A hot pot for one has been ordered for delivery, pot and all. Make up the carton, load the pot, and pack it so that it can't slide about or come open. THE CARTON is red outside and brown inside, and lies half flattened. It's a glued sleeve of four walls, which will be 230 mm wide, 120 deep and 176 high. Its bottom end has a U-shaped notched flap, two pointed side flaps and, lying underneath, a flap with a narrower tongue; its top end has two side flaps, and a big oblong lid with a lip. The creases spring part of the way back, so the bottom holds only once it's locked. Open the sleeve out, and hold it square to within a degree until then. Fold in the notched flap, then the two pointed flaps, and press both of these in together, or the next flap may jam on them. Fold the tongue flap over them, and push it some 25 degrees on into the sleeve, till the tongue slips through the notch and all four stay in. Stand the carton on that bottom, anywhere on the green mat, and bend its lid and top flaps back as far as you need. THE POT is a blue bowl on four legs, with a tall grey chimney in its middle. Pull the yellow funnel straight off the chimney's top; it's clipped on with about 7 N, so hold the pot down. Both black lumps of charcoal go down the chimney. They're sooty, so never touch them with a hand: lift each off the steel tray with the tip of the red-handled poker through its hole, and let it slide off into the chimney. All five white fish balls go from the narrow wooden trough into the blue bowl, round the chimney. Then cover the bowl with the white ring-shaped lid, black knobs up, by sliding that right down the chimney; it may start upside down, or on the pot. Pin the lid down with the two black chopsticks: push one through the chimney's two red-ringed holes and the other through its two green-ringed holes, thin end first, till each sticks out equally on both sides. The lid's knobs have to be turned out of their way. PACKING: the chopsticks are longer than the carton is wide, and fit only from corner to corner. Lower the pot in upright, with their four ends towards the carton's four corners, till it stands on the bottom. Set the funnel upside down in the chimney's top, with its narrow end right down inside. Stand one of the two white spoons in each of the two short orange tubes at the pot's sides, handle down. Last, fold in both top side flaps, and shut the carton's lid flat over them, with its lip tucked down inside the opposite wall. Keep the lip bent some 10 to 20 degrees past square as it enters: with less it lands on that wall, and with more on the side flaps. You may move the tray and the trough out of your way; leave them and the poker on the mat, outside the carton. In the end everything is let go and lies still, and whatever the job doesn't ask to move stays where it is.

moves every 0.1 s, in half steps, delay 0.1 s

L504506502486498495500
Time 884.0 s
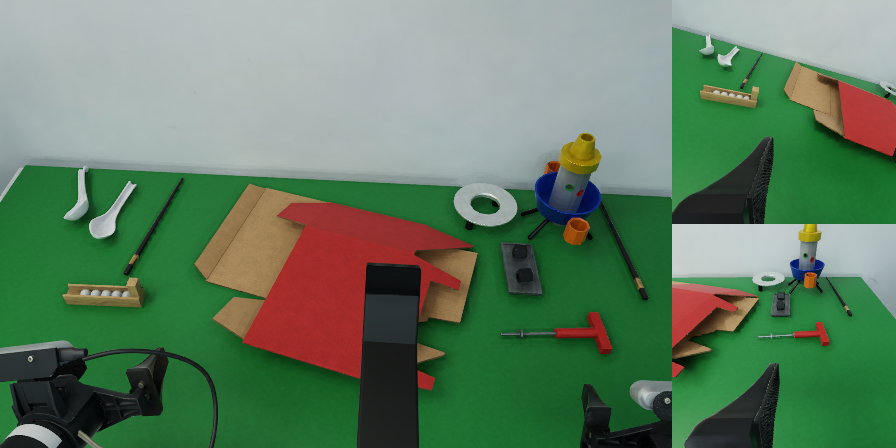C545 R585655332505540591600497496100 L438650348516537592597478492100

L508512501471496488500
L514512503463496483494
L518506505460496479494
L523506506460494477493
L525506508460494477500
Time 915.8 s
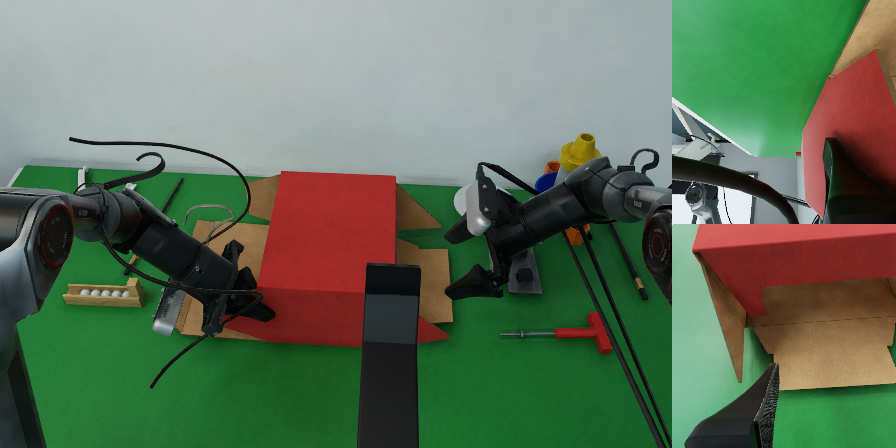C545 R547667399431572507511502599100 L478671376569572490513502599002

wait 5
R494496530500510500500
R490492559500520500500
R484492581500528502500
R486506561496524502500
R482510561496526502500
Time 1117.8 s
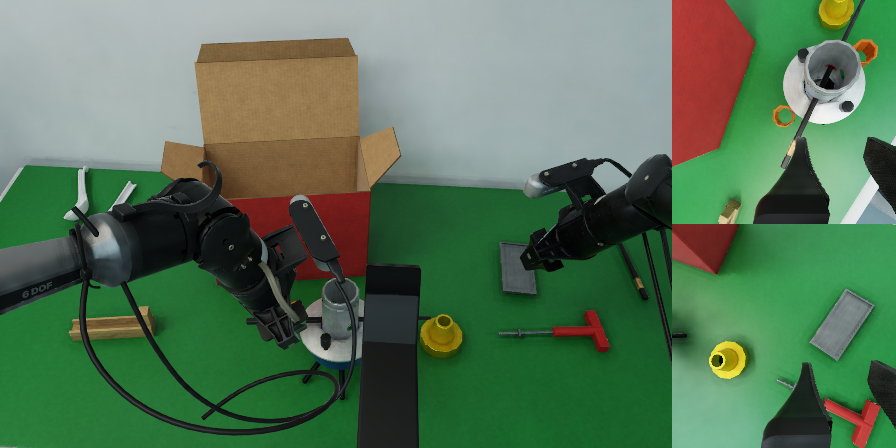C545 R578657390473587540590508543048 L487647363528589535542521412050

R560516528500520496493 L499484488503480488509
R568520529500520496493 L499482486503480486509
R583524534500526496500 L499480482503476482505
R562516528502520496500 L499486488501482486500
R562516528502518496494 L499486488501482484508
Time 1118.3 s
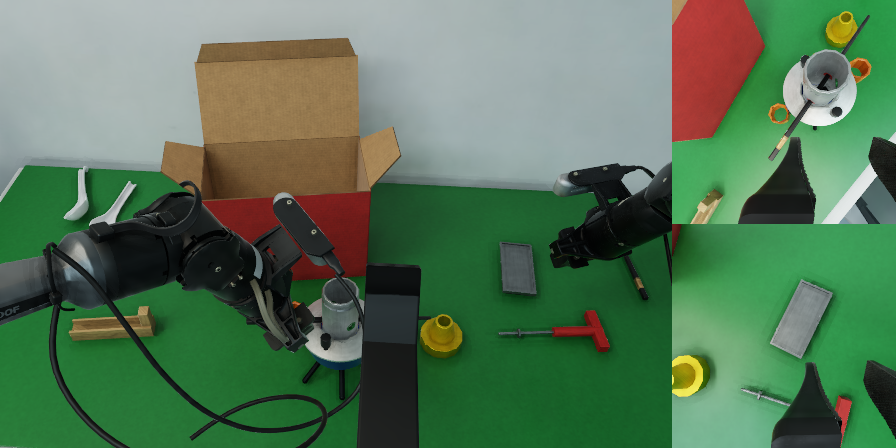C545 R590662395480589541595507530041 L487643361531586541557518420058

R568520529502518496494 L499482486501482482508
R583526534502522496500 L501478484503478480500
R564516525502518496500 L499484488501484486500
R564516525502518496493 L499486488501484484509
R570518529504518496494 L499484486501484480509
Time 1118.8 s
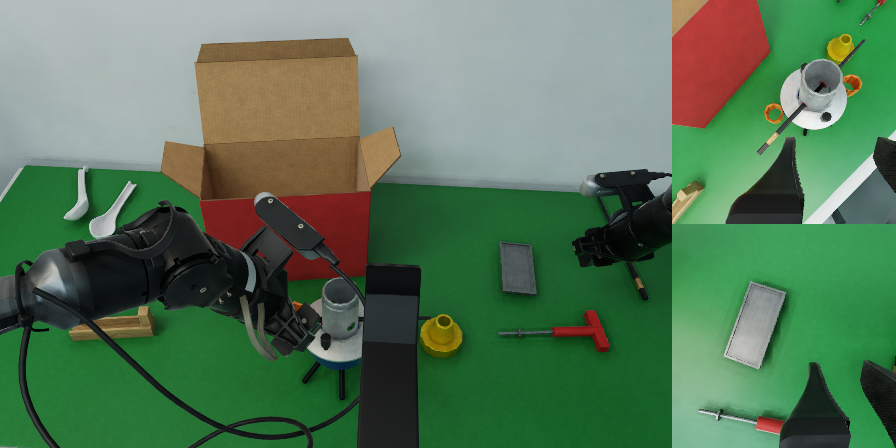C545 R600667398486590542598506520033 L487640358534582545567512427070

R579522532504520496500 L501482484500482478505
R564516525504516496500 L499484490501486482500
R554510522504514496493 L498492494499492490500
R548508521504512496493 L498496498
R548506521504512496500
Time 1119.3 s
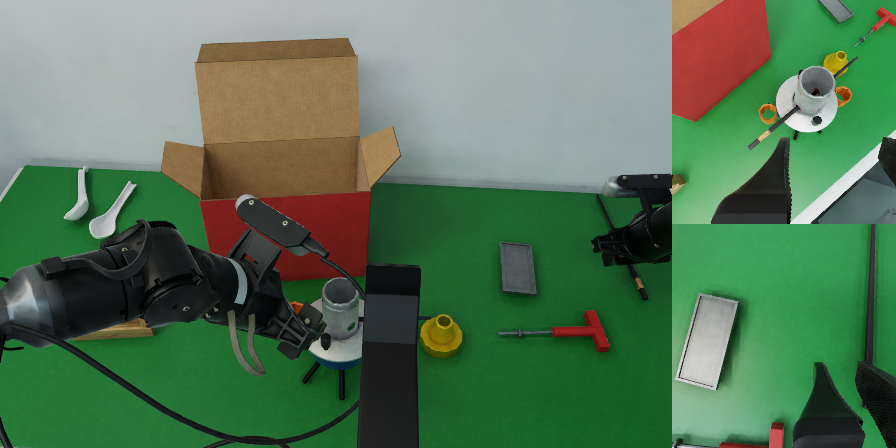C545 R611672402491590543599505510024 L488638356538579548574505433074

R543506519504510496500
R537504515504510496500
R533500514504508496500
R529500514504508498500
R529498514504506498500
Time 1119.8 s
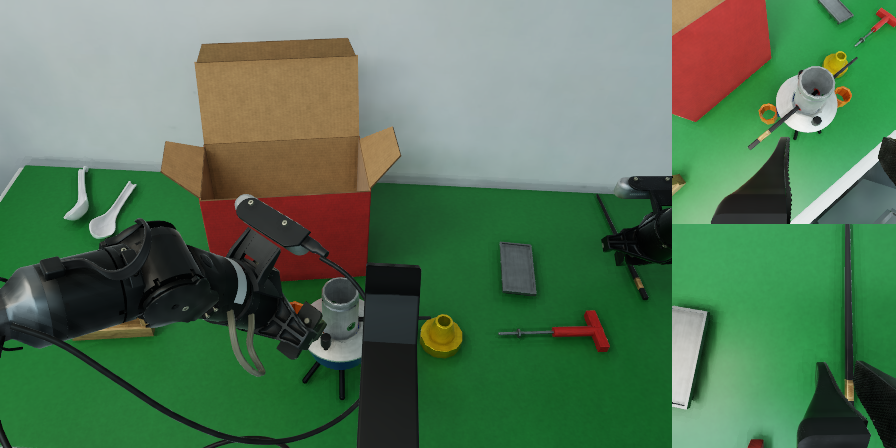C545 R616675404494590544600504505024 L488638356538579548574505433074

R529500512504506498500
R527498512504506496500
R523496510504504496500
R517494509504504498500
R515492507
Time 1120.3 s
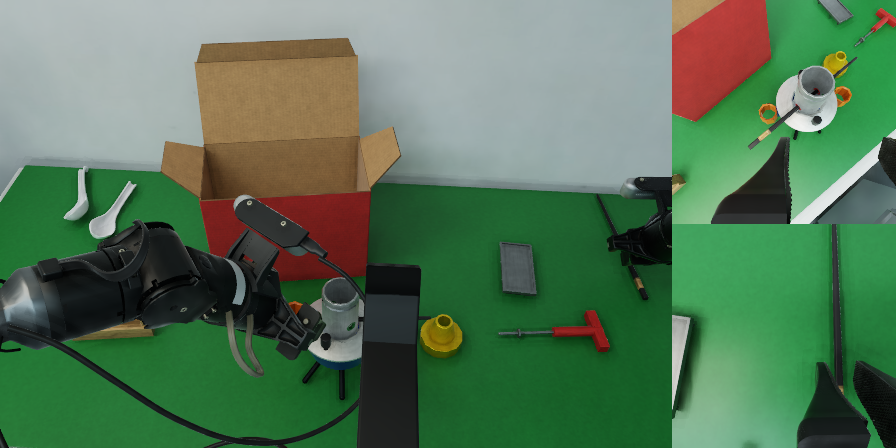C545 R618676405496590544600503503024 L487638356538579548574505433074

R513492507
R513492507
R513492507
R511492507
R511492507
R511492507
R511492507
R511492507
R510494505
R506496504
R504498502
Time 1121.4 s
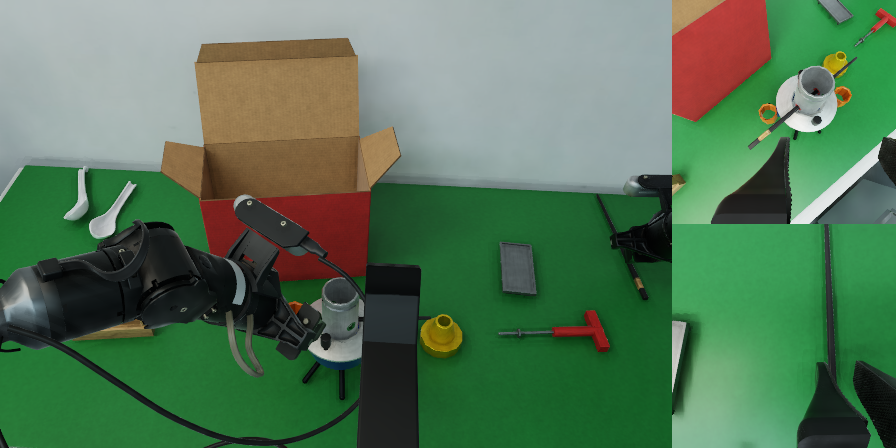C545 R620675406497589545600502503024 L487638356538579548574505433074

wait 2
R503518510
R503538520500502498500
R503534518
R499528516
R497520516
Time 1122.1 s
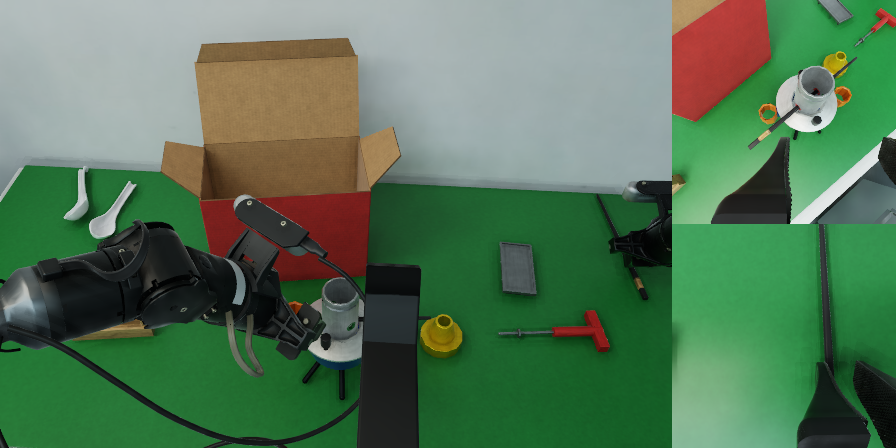C545 R622680408498589545600502500024 L487638356538579548574505433074

R495520518
R491522519
R491516513
R491508509
R490506503
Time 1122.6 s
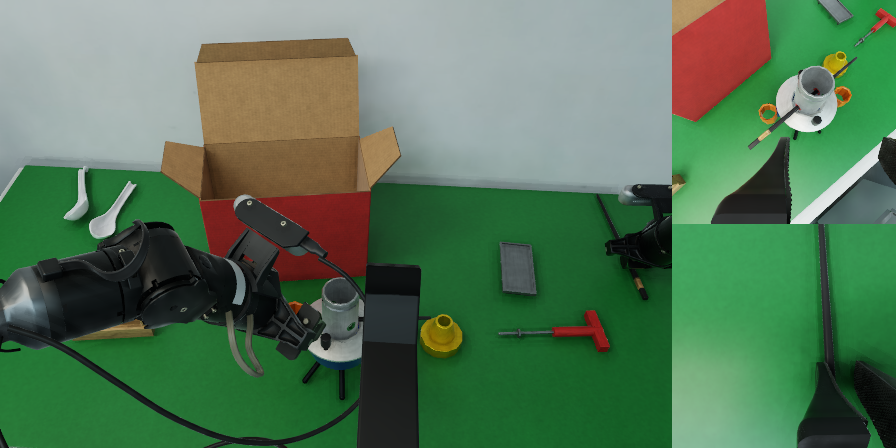C545 R622683410499589545600501500024 L487638356538579548574505433074

R490506503
R490506503
R490506501
R488504501500498502476
R488506501500498502476
R490506501500500502490
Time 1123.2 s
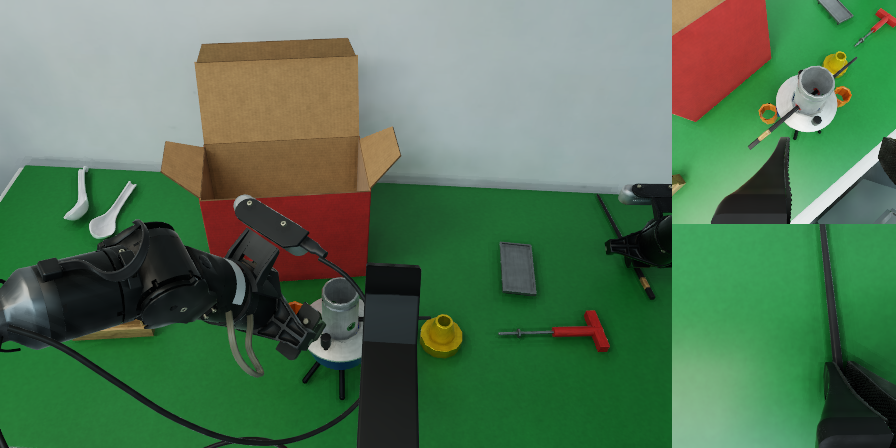C545 R622683410499589546600501500008 L487638356538579548574505433074

R490506499500498502495
R490506499498498500495
R488506499498498500495
R490506499
R490506499
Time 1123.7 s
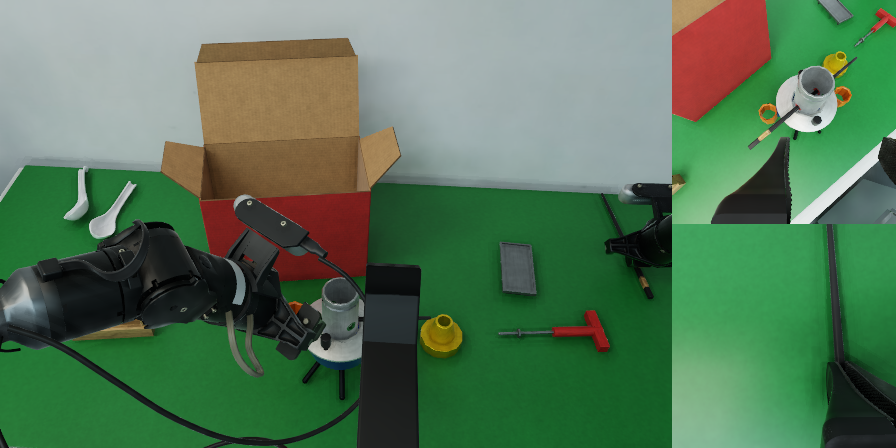C545 R622683411499589546600501500006 L487638356538579548574505433074

R488484497
R488462497
R488464497
R488468501
R488478503
R488484501
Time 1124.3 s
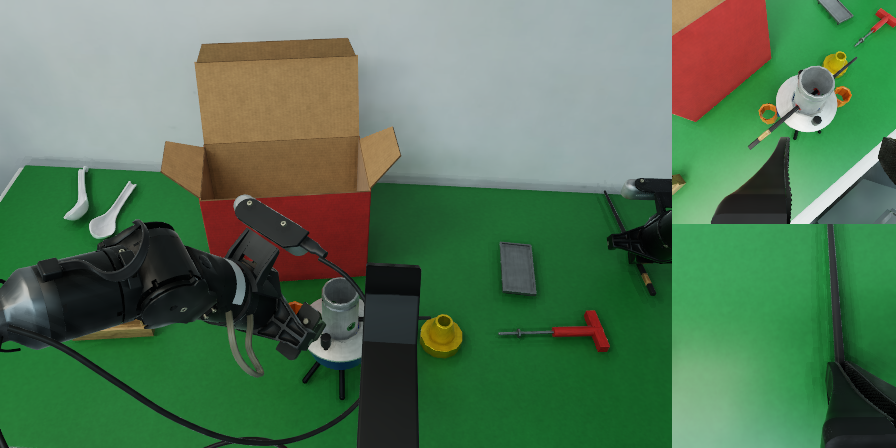C545 R622681410499589545600502499006 L487638356539579548574505433074

R488486501
R488486501
R488486501
R488486503
R488486501
R490488501
R492490501
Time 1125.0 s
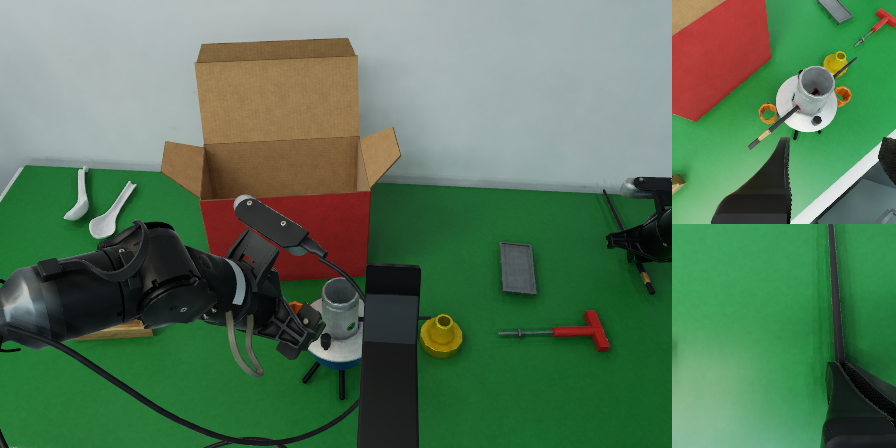C545 R622680410499589545600502500006 L487638356539579548574505433074

R494490500
R494492500
R492492501
R494490500
R494490500
R494490500
R494490500
R494490500
R494494500
R496496500
hold
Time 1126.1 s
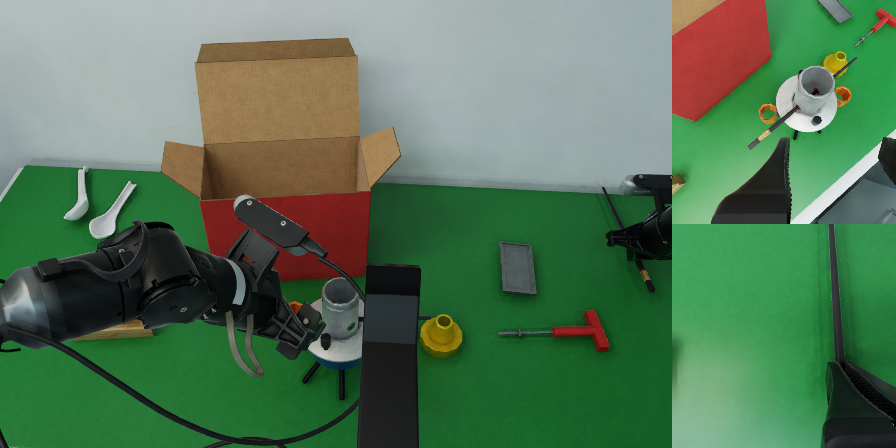C545 R621679410498589545600502500006 L487638356539579548574505433074

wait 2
R487476487498500502495
R476452474496502502495
R460452453494504504495
R449466436490506505495
R444482426488506507495
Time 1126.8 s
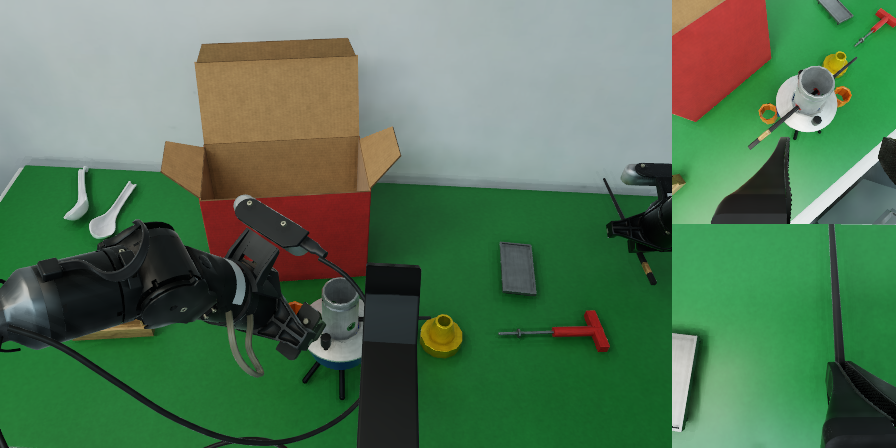C545 R616670405498590544600503499006 L487638356539579548574505433074

R458494443490504505495
R460496443490504505495
R457496437490506505495
R451494427490506505495
R462496443492504503495
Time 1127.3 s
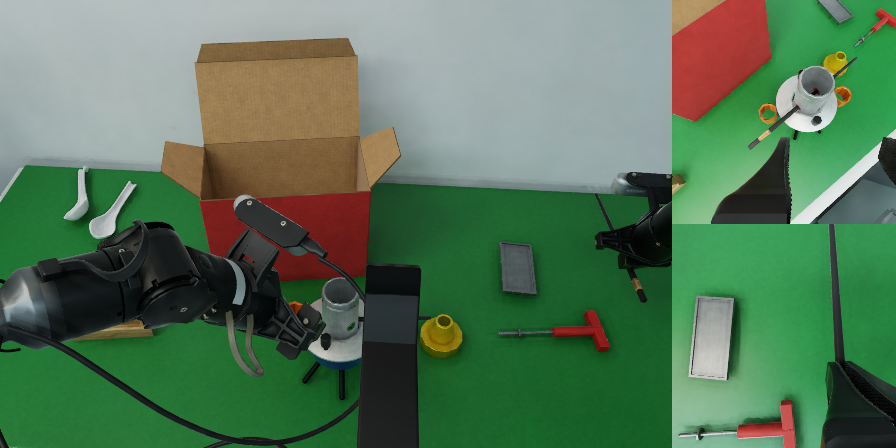C545 R607666393497592540600505495006 L487638356539579548574505433074

R462498441492504503495
R459500435490504503495
R450500423490506503495
R462502441492504503495
R463504438492504503495
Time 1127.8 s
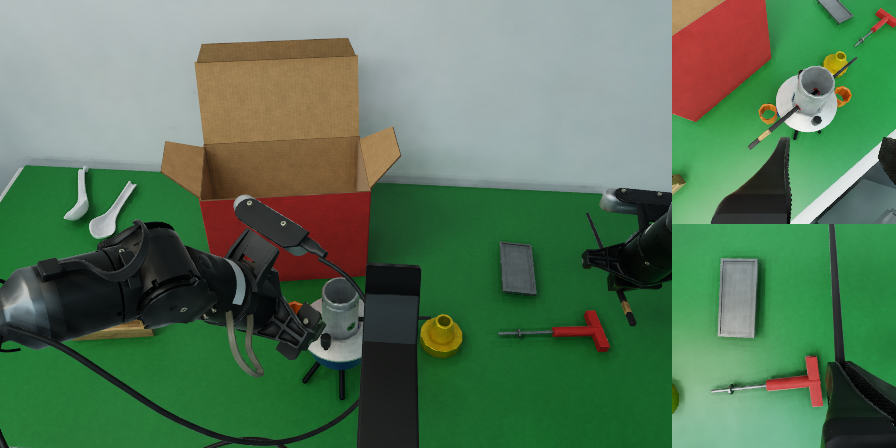C545 R598664381497593536600506492006 L487638356539579548574505433074

R461504433492504501495
R454504421492502501495
R465506438492502501495
R463508438492502501495
R459508435494500500495
